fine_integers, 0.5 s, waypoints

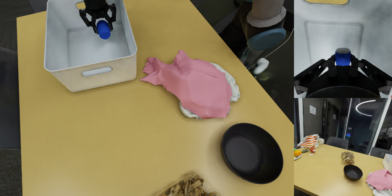R 550 -354 90, 0 0 -100, -90 43 0, 48. Camera 783 186 552, -30 -34 -89, -75 66 0
55048,-35435,8972,-16832,26517,42,4843

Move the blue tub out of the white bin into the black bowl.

54570,-25186,21048,-20836,23465,18,830
